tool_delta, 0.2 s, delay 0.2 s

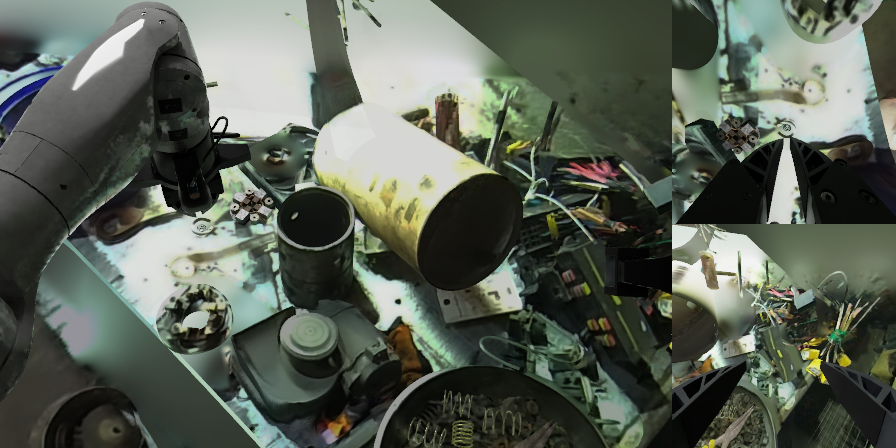R 304 528 318, 5 83 56, 100 -2 -6, 89. L -179 693 527, -3 100 8, -95 0 -32, 18. Camera 739, 0 81 58, 100 0 0

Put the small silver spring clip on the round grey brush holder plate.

R500500500500500500501 L502499509500500501499
